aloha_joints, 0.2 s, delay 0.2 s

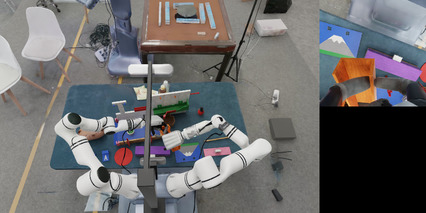R joints 24 -69 75 -108 -39 -62 -98, 210 -99 257, 0 3 -100, -34 94 2, 3, tips 4 101 113, -12 107 145, -15 79 83, -30 81 74, -49 81 77. L joints -72 -62 -12 -106 96 30 -41, 278 -51 273, -68 -52 -52, 59 -80 3, 21, tips 3 93 120, 27 114 143, 27 71 84, 38 80 72, 51 86 60. Camera -151 -24 1290, 52 -2 -85, -4 -100 0
[-1.258, -1.083, -0.217, -1.846, 1.671, 0.518, -0.708, 0.20, 0.003, 0.093, 0.120, 0.027, 0.114, 0.143, 0.027, 0.071, 0.084, 0.038, 0.080, 0.072, 0.051, 0.086, 0.060, 0.419, -1.213, 1.301, -1.891, -0.686, -1.079, -1.719, 0.03, 0.004, 0.101, 0.113, -0.012, 0.107, 0.145, -0.015, 0.079, 0.083, -0.030, 0.081, 0.074, -0.049, 0.081, 0.077]

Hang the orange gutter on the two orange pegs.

[-1.258, -1.083, -0.217, -1.846, 1.671, 0.517, -0.707, 0.20, 0.003, 0.093, 0.120, 0.027, 0.114, 0.143, 0.027, 0.071, 0.084, 0.038, 0.080, 0.072, 0.051, 0.086, 0.060, 0.450, -1.223, 1.301, -1.882, -0.674, -1.105, -1.726, 0.00, 0.004, 0.101, 0.113, -0.012, 0.107, 0.145, -0.015, 0.079, 0.083, -0.030, 0.081, 0.074, -0.049, 0.081, 0.077]
